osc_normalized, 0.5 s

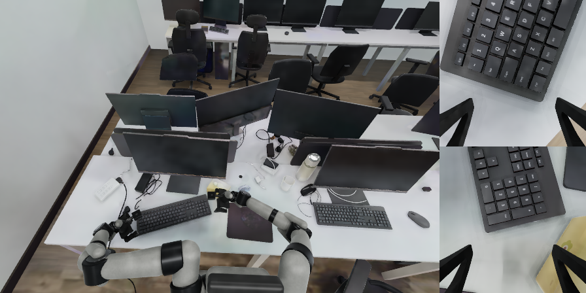R 438 91 71, -1 55 -84, 99 12 6, 89. L 280 529 44, 22 -26 -94, -77 -64 -1, 89. Camera -50 76 1176, 64 1 -77, 5 -100 3

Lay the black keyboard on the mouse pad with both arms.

[-0.080, 0.085, -0.169, -0.298, 0.085, -0.185, -0.99, 0.000, 0.000, 0.000, 0.000, 0.000, 0.000, -0.98]
